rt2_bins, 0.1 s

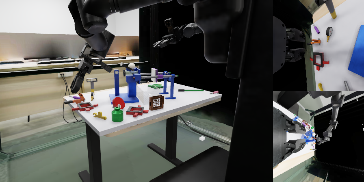R 487 -100 289, -19 93 -32, 98 15 -13, 22. L 494 455 79, 13 50 -86, -98 18 -5, 30. Camera -407 690 313, 79 -55 -26, -57 -82 0

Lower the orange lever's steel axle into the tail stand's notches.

0 128 128 128 128 128 128 184 130 126 126 128 129 132 162
